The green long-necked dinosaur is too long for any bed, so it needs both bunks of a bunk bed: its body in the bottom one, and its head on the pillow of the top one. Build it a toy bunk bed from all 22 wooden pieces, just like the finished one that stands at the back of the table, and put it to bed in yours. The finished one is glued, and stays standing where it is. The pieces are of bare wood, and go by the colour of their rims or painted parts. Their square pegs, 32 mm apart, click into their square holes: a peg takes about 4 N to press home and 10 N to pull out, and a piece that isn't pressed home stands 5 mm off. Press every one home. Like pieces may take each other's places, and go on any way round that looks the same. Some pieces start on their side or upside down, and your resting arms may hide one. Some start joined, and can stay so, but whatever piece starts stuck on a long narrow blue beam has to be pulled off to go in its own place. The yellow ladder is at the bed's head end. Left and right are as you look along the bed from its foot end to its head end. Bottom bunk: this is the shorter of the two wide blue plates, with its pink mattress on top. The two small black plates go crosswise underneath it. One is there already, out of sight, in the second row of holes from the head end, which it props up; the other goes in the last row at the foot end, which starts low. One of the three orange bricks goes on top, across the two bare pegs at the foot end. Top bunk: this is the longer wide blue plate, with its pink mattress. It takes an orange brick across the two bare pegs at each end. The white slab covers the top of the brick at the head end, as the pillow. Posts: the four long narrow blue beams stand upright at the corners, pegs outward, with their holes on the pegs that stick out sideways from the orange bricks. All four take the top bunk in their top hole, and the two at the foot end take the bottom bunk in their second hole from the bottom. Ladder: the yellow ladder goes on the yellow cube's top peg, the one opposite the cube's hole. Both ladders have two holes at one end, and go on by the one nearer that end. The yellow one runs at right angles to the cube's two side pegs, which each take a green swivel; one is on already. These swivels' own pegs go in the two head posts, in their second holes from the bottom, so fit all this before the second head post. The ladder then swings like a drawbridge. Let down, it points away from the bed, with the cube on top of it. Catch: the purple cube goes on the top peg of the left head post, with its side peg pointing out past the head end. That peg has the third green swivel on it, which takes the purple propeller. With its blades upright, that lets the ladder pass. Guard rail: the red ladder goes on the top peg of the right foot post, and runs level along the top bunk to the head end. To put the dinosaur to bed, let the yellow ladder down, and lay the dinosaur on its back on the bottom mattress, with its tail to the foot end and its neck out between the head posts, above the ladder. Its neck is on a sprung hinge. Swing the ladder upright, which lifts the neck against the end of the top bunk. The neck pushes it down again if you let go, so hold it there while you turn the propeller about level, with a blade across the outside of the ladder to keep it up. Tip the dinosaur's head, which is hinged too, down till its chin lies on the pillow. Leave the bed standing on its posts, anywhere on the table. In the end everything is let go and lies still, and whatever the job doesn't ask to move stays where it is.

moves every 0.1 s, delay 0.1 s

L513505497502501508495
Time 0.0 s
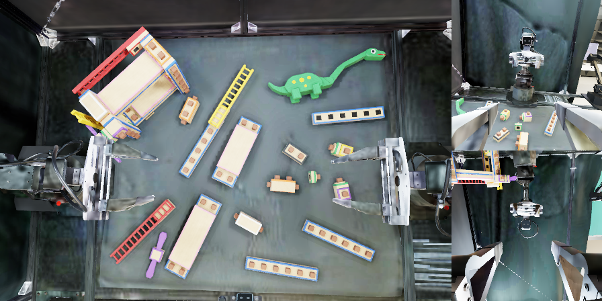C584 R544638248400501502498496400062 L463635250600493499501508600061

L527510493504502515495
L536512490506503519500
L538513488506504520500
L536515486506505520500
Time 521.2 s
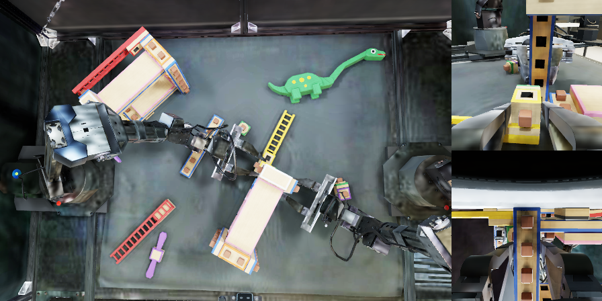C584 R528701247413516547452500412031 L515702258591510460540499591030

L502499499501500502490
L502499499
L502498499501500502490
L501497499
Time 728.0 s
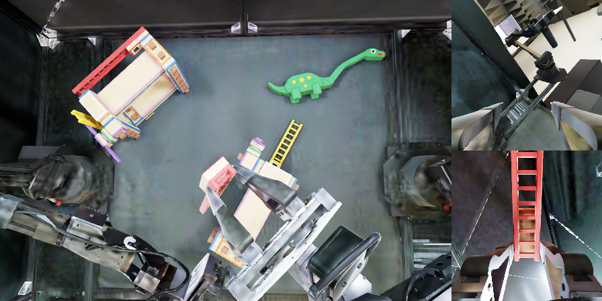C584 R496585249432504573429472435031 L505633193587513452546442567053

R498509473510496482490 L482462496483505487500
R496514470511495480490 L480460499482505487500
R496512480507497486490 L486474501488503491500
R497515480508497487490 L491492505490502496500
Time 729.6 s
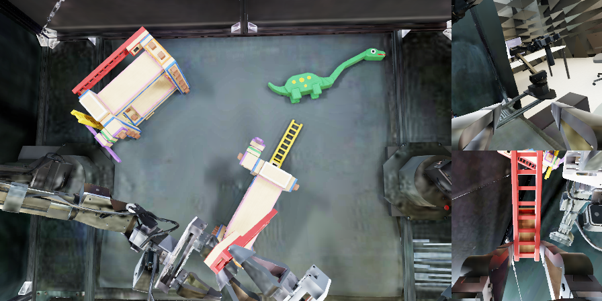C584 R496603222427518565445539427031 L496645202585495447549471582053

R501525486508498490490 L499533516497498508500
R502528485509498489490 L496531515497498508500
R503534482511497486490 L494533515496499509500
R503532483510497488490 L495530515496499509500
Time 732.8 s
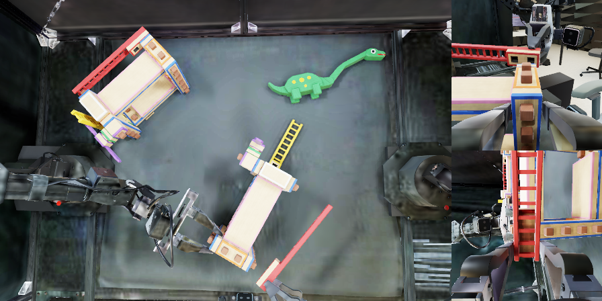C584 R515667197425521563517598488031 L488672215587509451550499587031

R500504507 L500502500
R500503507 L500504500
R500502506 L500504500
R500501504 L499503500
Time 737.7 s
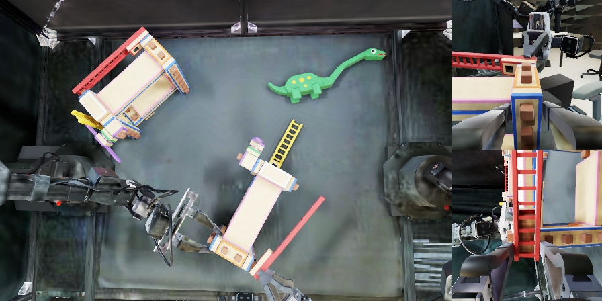C584 R512669202425517564514599490031 L488672215587508451549499587031

R503506509500503498490
R503505509500503498490
R503506509500503498490
R503506509500503498490
R503506509500503498490
R503506509500503498490
R503506510501500501490
R502506510503497504490
R502506509503495506490
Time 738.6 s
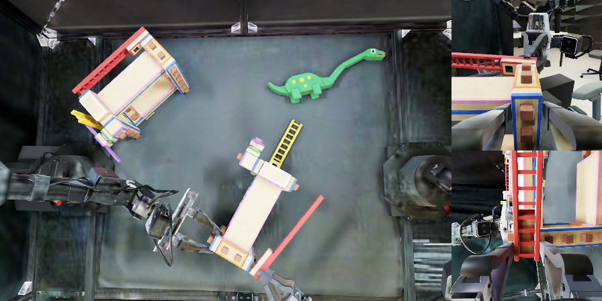C584 R512669202423514562511599491031 L488672215587508451549499587031

R501507509504495506490
R501506509504495505490
R501506510504496504490
R501506509504497503490
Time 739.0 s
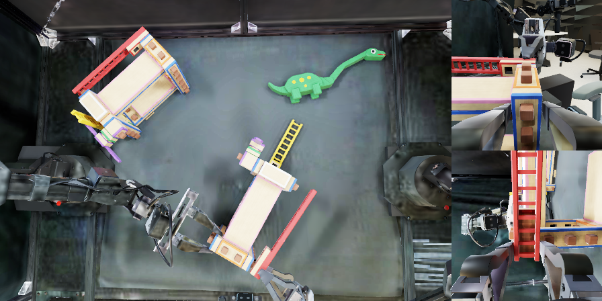C584 R512670202417506556504600496031 L488672215587508451549499587031

R501506508504497503490
R501506508504497503490
R501505508504497503490
R500505507504497503490
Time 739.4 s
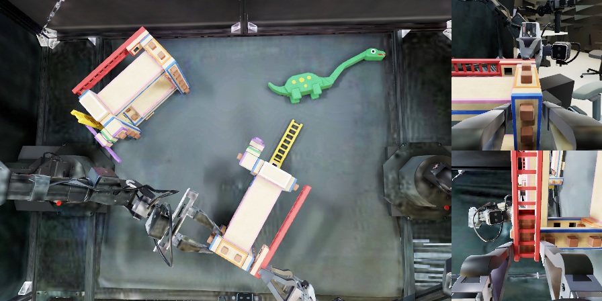C584 R512670203414498550498600500031 L488672215587508451549499587031

R500503506503497503490
R500503506502499502490
R500503506
R500503505
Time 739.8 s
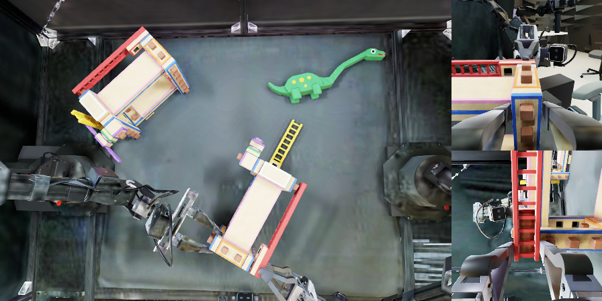C584 R511670203412495547495600502031 L488672215587508451549499587031

R501504505
R501503505
R501503505
R501503505
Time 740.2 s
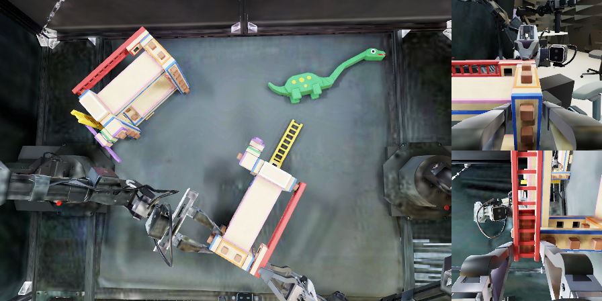C584 R511670203412494547495600502031 L488672215587508451549499587031

R501503504
R501502504
R493499515500505499490 L500501498
R485496525499509499490 L501501496501501501490
R484496529499508499490 L501500496
R483498533499506500490 L501500496500502500490
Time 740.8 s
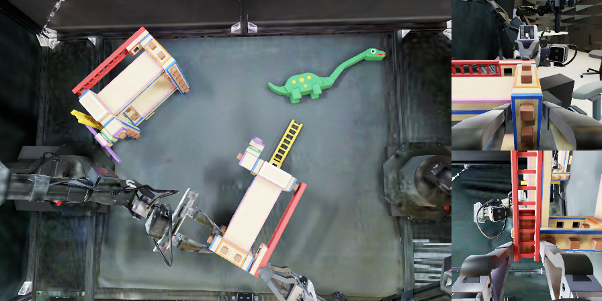C584 R511670203412495548495600502031 L488672215587508451549498587031

R484497533499507498490 L502499496
R485497532498510497490 L502500496
R485498533499512499490 L502500496
R487497531500513502490 L502500495
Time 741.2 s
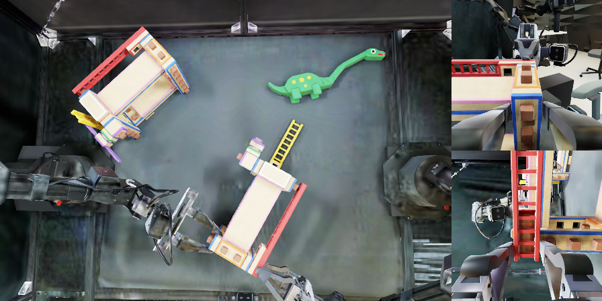C584 R510670203412496548497600502031 L488672215586508450550498587031

R487498531501510503490 L502499495
R487498531502506504490 L502500495
R488498531500505501490 L502499495
R487498531499505499490 L502500495
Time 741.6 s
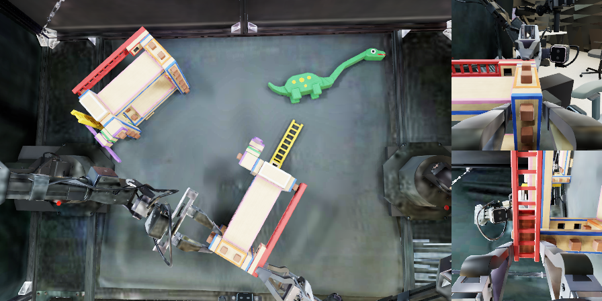C584 R510670203413493549494600503031 L488672215586508450550498587031

R487498531498506498490 L502499495
R488498532499508499490 L502499495
R491498523499506500490 L502501497500500501490
R494498517499505500490 L502502498
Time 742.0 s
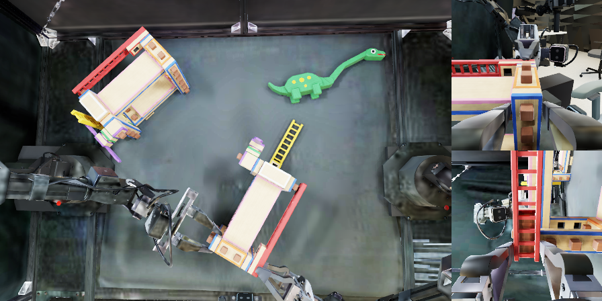C584 R510670203413494548495600503031 L488672215586508450550498587031

R495498512499504499490 L501503498
R495498512499503500490 L501503498
R497498509 L501503499
R498498506499502500490 L501504499501500502490
R499498503 L501504500
R500498501499501500490 L500504501
R501497499500500500490 L500505501
R502497496 L500505501
R502498494500499500490 L500506501
R502497495 L500505501
R502497495 L500505501
R502498495 L500505501
R502498495 L500505501
R502498495 L500505501
R502498495 L500505501
R502498496 L500505501
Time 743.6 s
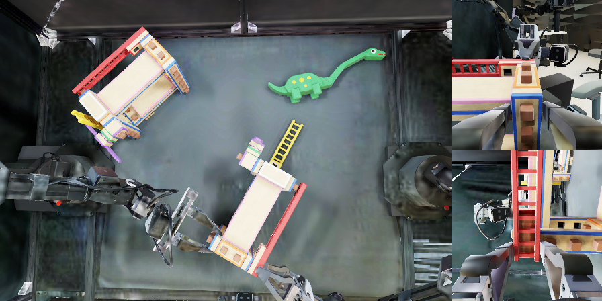C584 R510670203413494548495600503031 L488672215586508450550498587031

R502498496 L500505501
R502498497 L500505501
R500498499 L501502500
R498498503499501500490 L501499499500500500490
R498497502499501500524 L501500499500500500524
R499497501499500500524 L501500500500500500524
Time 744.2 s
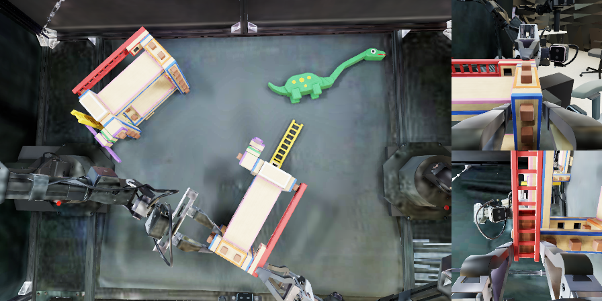C584 R510670204413495549496600503033 L488672215586509450550498587033

R499497501499500501520 L501500500500500500520
R498501500499499500505 L501495500
R498503499 L501494500
R498503500 L502493500
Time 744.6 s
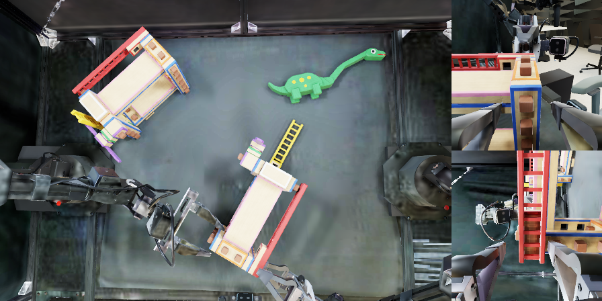C584 R510668204413494549495600503053 L488674215586511450550498587053

R498503500 L502494499
R505503496 L494482504
R511503492 L486470508
R512503491 L486473510
R520502486 L485474512
R526501482 L482472513
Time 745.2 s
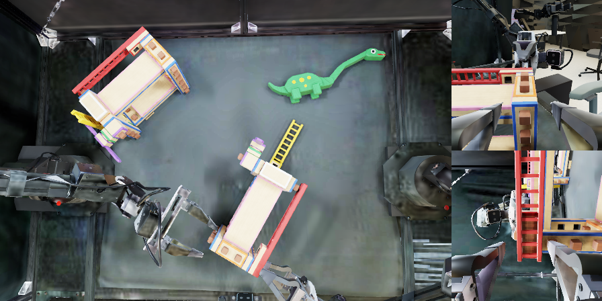C584 R513670203414495551496600502054 L483664217586509450551498586053

R523501483 L485476511
R523485482500498501495 L484473513
R523470483500499501495 L480470514
R517458486 L486478512
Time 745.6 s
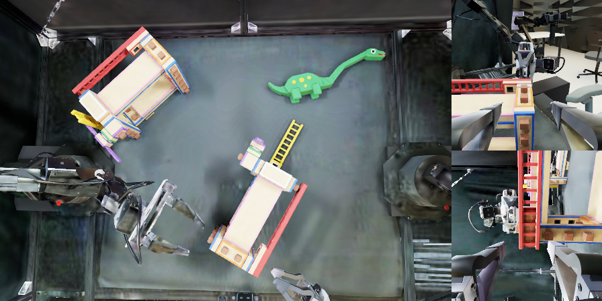C584 R521667198414495551496600503050 L476654220586509449551499586053

R509453490 L495491508
R502452494498498502500 L501500503
R501466495498498502500 L502500502
R491470498496496502500 L502500502
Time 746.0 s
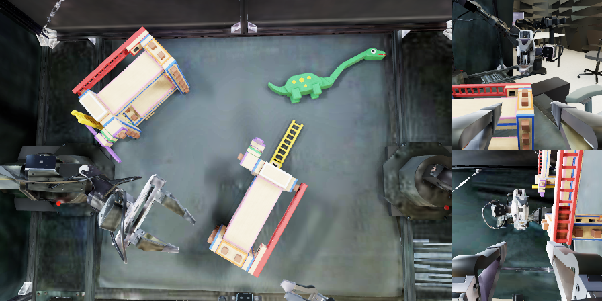C584 R523653197414495550496600502050 L474651222586509450551497586053

R482468501494494504500 L502500502
R475462506492493505500 L502499502
R482471505494496504500 L502500502
R479475505494494505500
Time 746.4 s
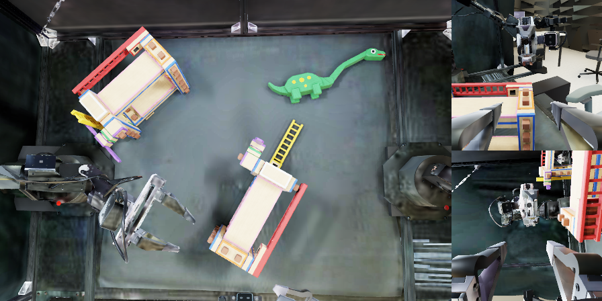C584 R516645199411497546494600495050 L475651222586509451550497587053

R474476506493492506500
R467473511491491507500
R475478509493493505500
R475480509493492505500
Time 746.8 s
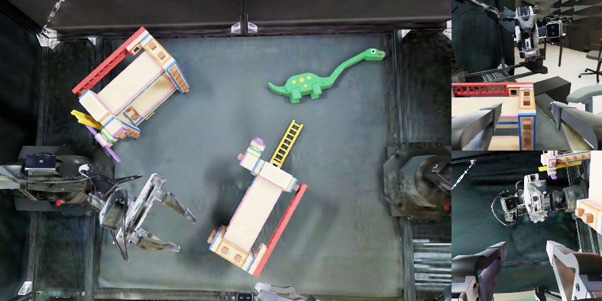C584 R507639203408497540490599486050 L475651222586509451550497587053

R473479509492490506500
R468477514491490506500
R476481512494493505500
R478480513494493504500
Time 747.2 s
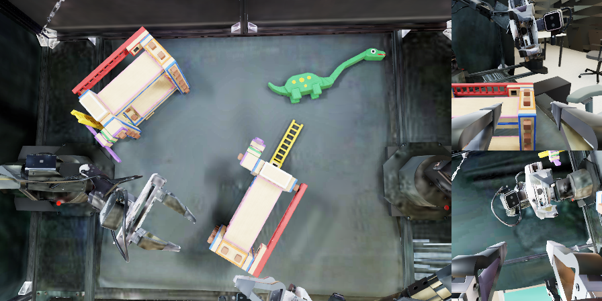C584 R497635208405496532488596476050 L475651222586509451550497587053

R477479514493490504500
R473476521492489505500
R480481518494493504500
R483482518495493502500
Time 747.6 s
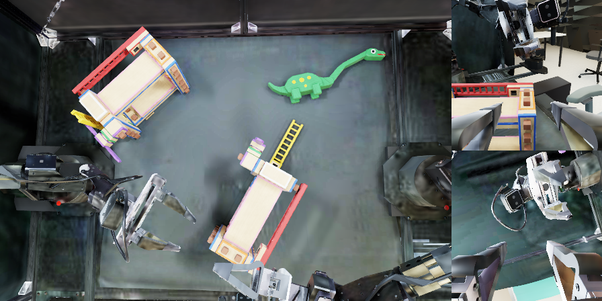C584 R490631214403496524488594468050 L475651222586509451550497587053

R483482520495491501500
R481479527494490501500
R486482523495493501500
R490485524496494500500
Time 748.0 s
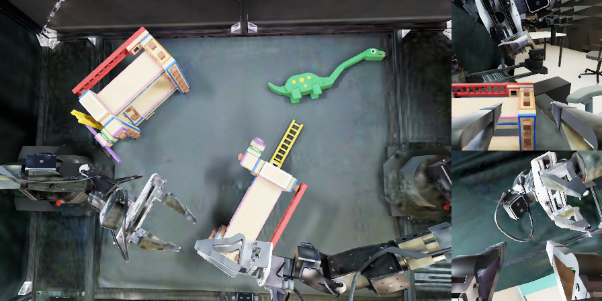C584 R482627224401498516492591460050 L475651222586509451550497587053

R492487525496492498500
R492488534496492497500
R494488528497495498500
R499492527498496496500
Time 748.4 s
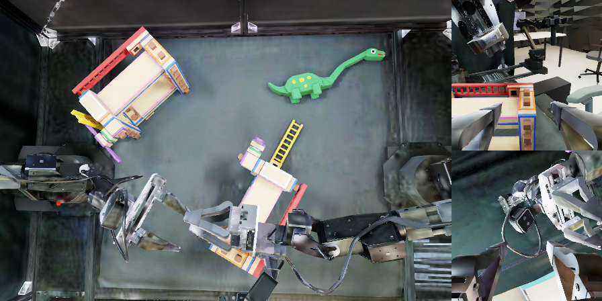C584 R480626233400502509498590456050 L475651222586509451550498587053

R502495527497496494500
R503495536496496493500
R502495528496498495500
R505497527497499495500
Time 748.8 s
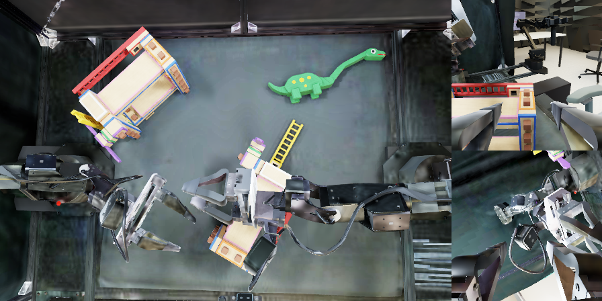C584 R480626247401512505508588453050 L475651222586509451550498587053

R508500526497499493500
R511501534497499491500
R508501528497500493500
R511501525498501493500
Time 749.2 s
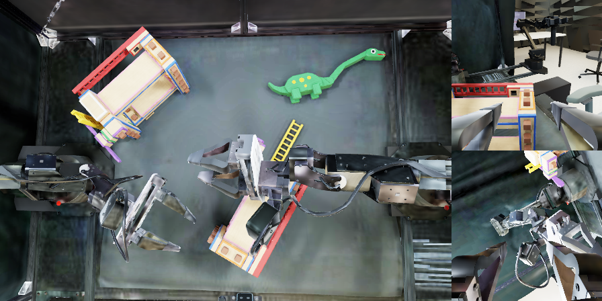C584 R483628258402521504516584449050 L475651222586509451550498587053

R513503525499501491500
R517504531499502490500
R512502526499502493500
R514502524498503494500
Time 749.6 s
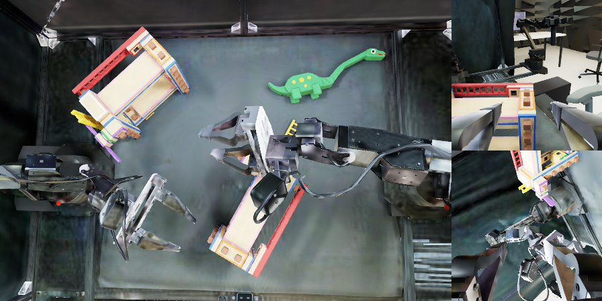C584 R489630268405532506524581447050 L475651222586509451550498587053

R517504524497503492500
R521506530496504490500
R515503524497504493500
R517503521497504493500
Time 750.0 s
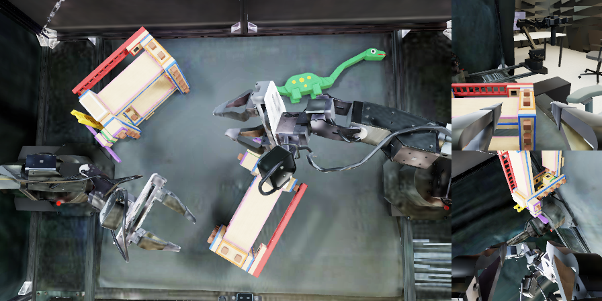C584 R494633276409541509530577444050 L475651222586509451550498587053

R520505522497504492500
R524506528496506491500
R517503522497505494500
R519503519497505493500
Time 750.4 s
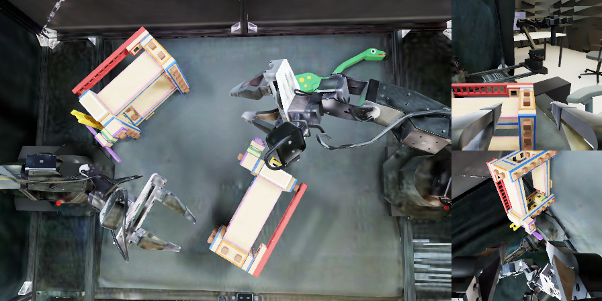C584 R503636286415552513534571439050 L475651222586509451550498587053

R523504519496505492500
R528506525496507491500
R520504520497506494500
R521504518497506493500
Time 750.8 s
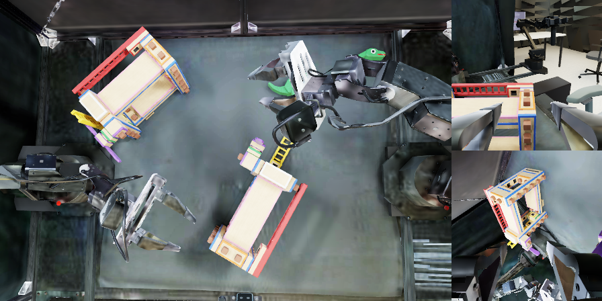C584 R510638293421560516536566434050 L475651222586509451550498587053

R524505517496507492500
R530506522495509491500
R522503517497506494500
R523503515497506494500
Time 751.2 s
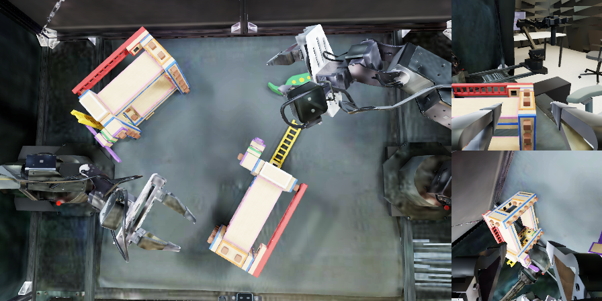C584 R520641300429568520536559428050 L475651222586509451550498587053

R527504515496507492500
R532507518495509490500
R535508520495511490500
R535508518495511490500
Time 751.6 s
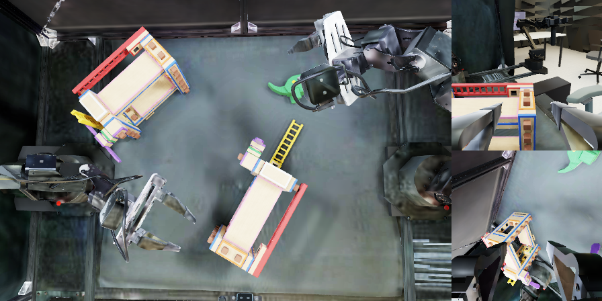C584 R532644306441577524534551421050 L475651222586509451550498587053

R532508515495510491500
R532510515494510490500
R534512514493511490500
R529511513494509491500
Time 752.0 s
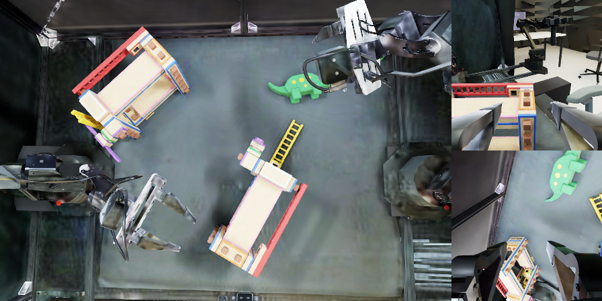C584 R544647312454585526529542414050 L475651222586509451550498587053

R528515512493509490500
R528520512492510489500
R522519510492508490500
R519525510491507490500
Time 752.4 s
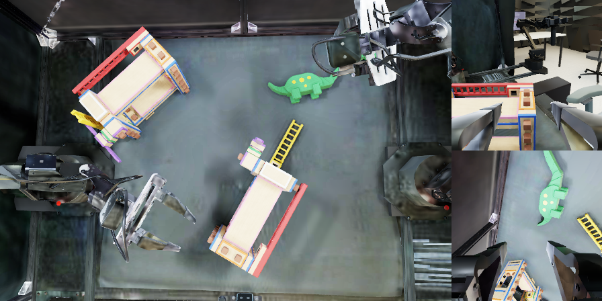C584 R554652316468592524523532408050 L475651222586509451550498587053

R516532509490506489500
R512530508490505490500
R507534506490504490500
R501539504489502491500
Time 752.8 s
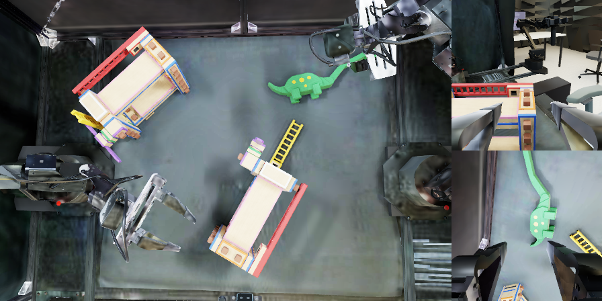C584 R560661318480597516520520404050 L475651222586509451550498587053

R499544504489500491500
R499532503492500494500
R499532501492500494500
R499537499491500493500
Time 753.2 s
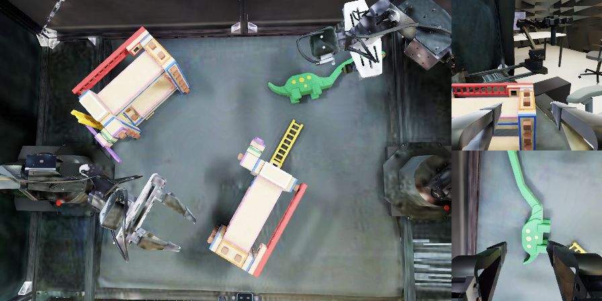C584 R560672320488599507520510402050 L475651222586509451550498587053

R499542498489499492500
R499533498492499494500
R500528497494499495500
R500525496495499497500
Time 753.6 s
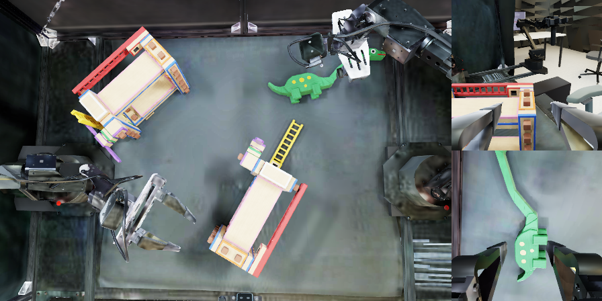C584 R560684320496600498520499402050 L475651222586509451550498587053

R500525495495499497500
R500522495496499497500
R500519495496499497500
R500516494496499498500
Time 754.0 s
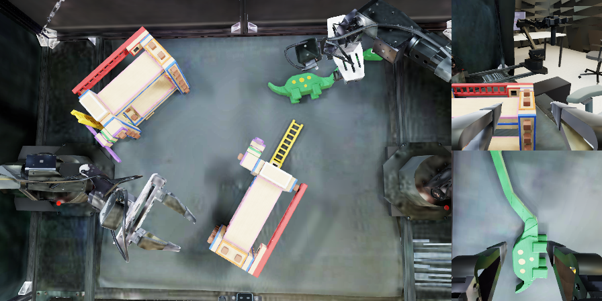C584 R560689320498600495519496402050 L475651222586509451550498587053

R500514494497499498500
R500514494497499498500
R500514494497499498500
R500514494497499498500
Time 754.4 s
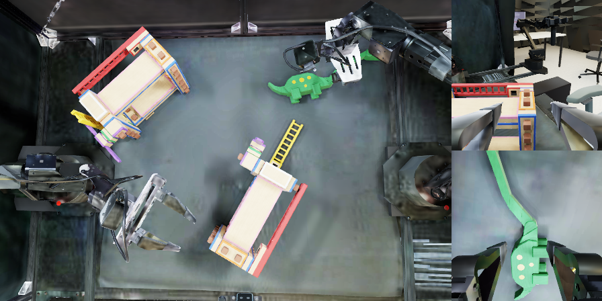C584 R560692320500600494519494402050 L475651222586509451550498587053

R499511495497499499500
R499508495497499499500
R499506494
R499505495
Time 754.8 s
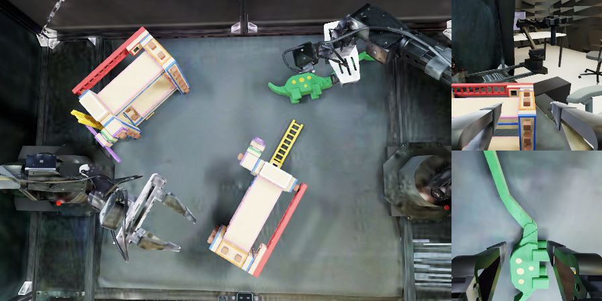C584 R561695319500600493519493402050 L475651222586509451550498587053

R499504495
R499504495
R499503496
R500503496
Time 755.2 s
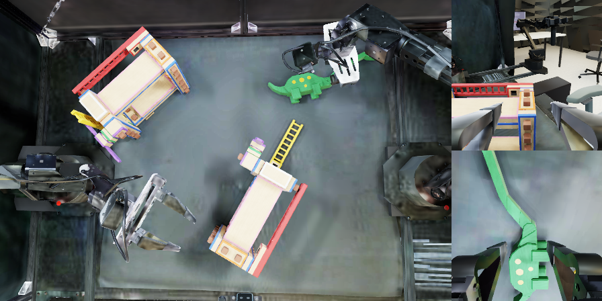C584 R560695319500600492519492402050 L475651222586509451550498587053

R499502497
hold
hold
hold
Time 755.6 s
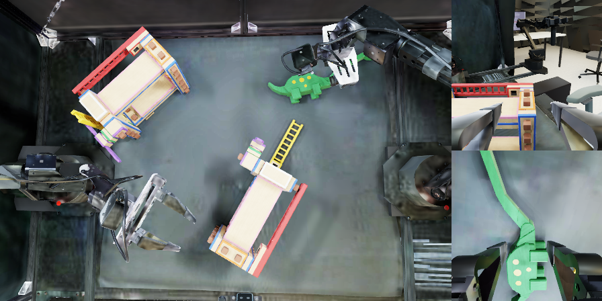C584 R560696318501600491519491402050 L475651222586509451550498587053

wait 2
R501511499501499500500
R502520498
R502519499
R502517499500499500500
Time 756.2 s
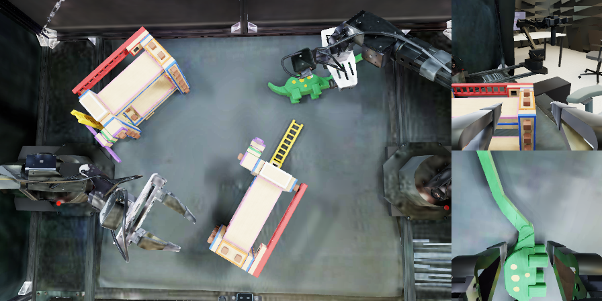C584 R561700317501600491520491402050 L475651222586509451550498587053

R502516500
R502516500500499499500
R501513500
R501510500
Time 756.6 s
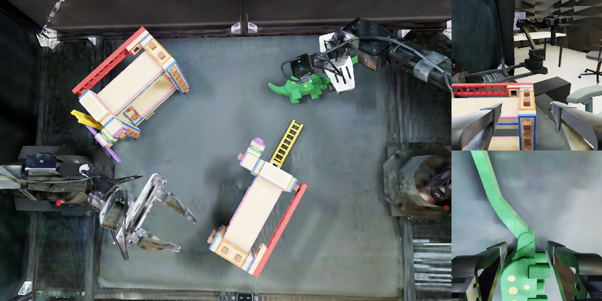C584 R561705317502600491521491403050 L475651222586509451550498587053

R501509500
R501509500
R501509500
R501509500
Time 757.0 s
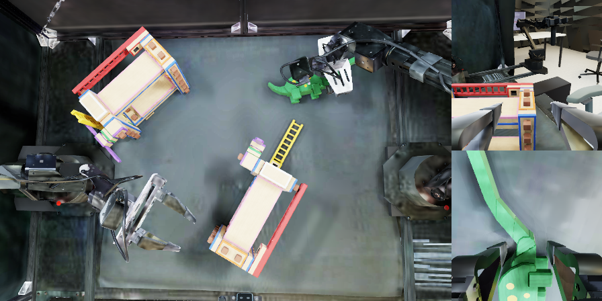C584 R561708317502600491521491403050 L475651222586509451550498587053

R501505501
R500503501
hold
hold
